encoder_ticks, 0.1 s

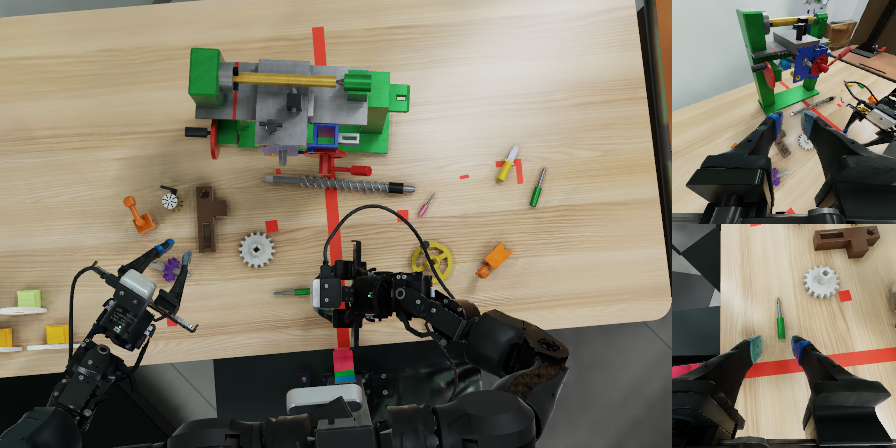R joints 18 27 -69 74 12 28 -9, 184 30 32, 7 70 -71, 99 -11 -1, 34. L joints 19 -86 37 99 -56 -10 -40, 262 216 223, 77 -58 -27, -60 -80 0, 24. Camera 175 0 1470, 8 -1 -100, -9 -100 0
2257,2360,1267,2889,2189,2362,1949,34,2263,1070,2471,3177,1405,1933,1594,24

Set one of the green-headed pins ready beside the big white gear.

2260,2337,1262,2861,2174,2350,1958,35,2263,1070,2471,3177,1405,1933,1594,24
